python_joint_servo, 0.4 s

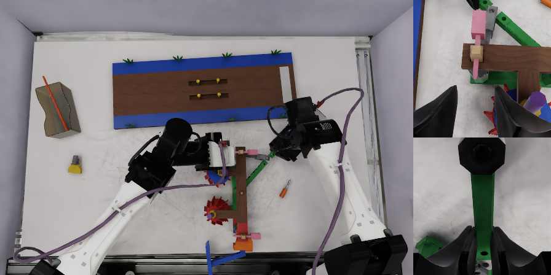R joints 9 118 95 -64 4 53, 378 -226 61, 7 -5 -100, -68 -73 -1, 14. L joints -33 111 83 -8 46 29, 361 -63 149, 7 -90 -42, -100 -7 -1, 31. Camera 310 -6 841, 13 -1 -99, 0 -100 1
right.servo_j([0.163, 2.062, 1.654, -1.124, 0.061, 0.920])
right.gripper.move(0.014)
left.servo_j([-0.583, 1.945, 1.453, -0.146, 0.800, 0.501])
left.gripper.move(0.031)

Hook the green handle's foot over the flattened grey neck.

right.servo_j([0.170, 2.058, 1.658, -1.129, 0.069, 0.910])
right.gripper.move(0.000)
left.servo_j([-0.567, 2.010, 1.487, -0.085, 0.946, 0.508])
left.gripper.move(0.032)
